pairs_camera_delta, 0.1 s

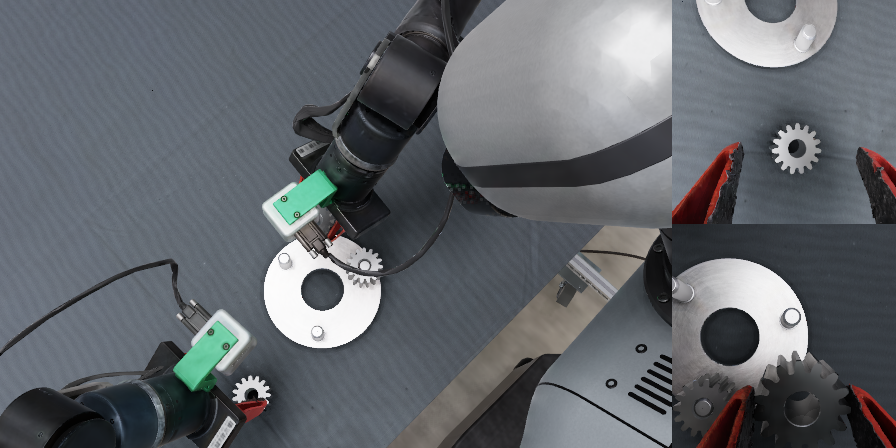R -19 -6 756, -36 49 79, -62 -76 19, 42. L -103 163 701, 43 2 90, 74 57 -37, 62. Camera 805, 0 -31 -95

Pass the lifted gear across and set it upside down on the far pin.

R: position x=-2 y=+1 z=+5 rotation rx=+0.1 ry=+3.7 rz=-1.3 grip=-14 | L: position x=-3 y=+10 z=+3 rotation rx=-0.2 ry=-3.7 rz=+1.1 grip=+1
